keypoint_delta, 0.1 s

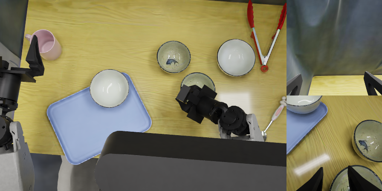R 119 893 162, -57 68 45, 48 -17 86, 35. L -293 641 245, 8 7 99, 100 0 -8, 89. Camera 1006, 0 98 18, 100 0 0

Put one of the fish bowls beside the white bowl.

R511504484501502502507498509 L500500500500500500500500500
